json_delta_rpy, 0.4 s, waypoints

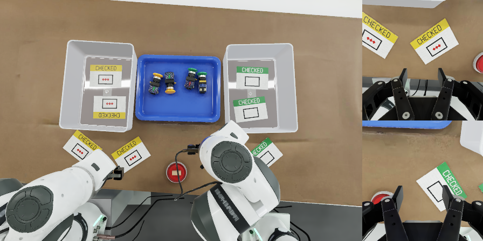R 361 -81 125, 0 -1 -100, 7 -100 1, 62. L 268 243 141, 0 0 -100, 6 -100 0, 62. Camera 403 12 805, 6 1 -100, 7 -100 0

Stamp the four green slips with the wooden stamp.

{"right": {"position": {"x": -12.9, "y": 19.7, "z": -24.0}, "rotation": {"roll": 0.8, "pitch": 0.3, "yaw": -0.7}}, "left": {"position": {"x": -1.1, "y": -0.1, "z": 0.7}, "rotation": {"roll": -0.1, "pitch": 0.0, "yaw": -0.1}}}
